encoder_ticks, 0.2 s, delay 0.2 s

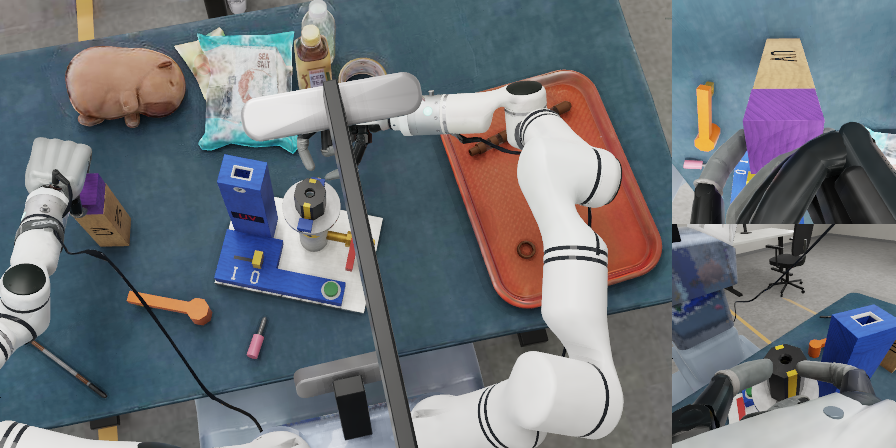R joints 75 -78 -15 -46 -114 67 105, 413 -35 259, -67 65 -36, 70 71 -2, 20, tips 3 98 120, -13 117 149, -14 79 83, -30 81 74, -49 81 77. L joints -31 -57 -44 -97 1 21 94, 483 329 209, -3 -17 -98, 98 -20 1, 51, tips 7 85 131, 26 130 147, 27 71 84, 38 79 72, 51 86 60. Camera -53 46 1417, 31 -7 -95, -22 -98 0
2903,1155,1877,1520,751,2809,3241,20,3,98,120,-13,117,149,-14,79,83,-30,81,74,-49,81,77,1693,1402,1551,939,2057,2286,3119,51,7,85,131,26,130,147,27,71,84,38,79,72,51,86,60

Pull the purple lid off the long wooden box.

2903,1155,1877,1520,751,2809,3241,26,3,98,120,-13,117,149,-14,79,83,-30,81,74,-49,81,77,1687,1424,1553,930,2037,2282,3118,1,7,84,132,26,130,147,27,71,84,38,79,72,51,86,60
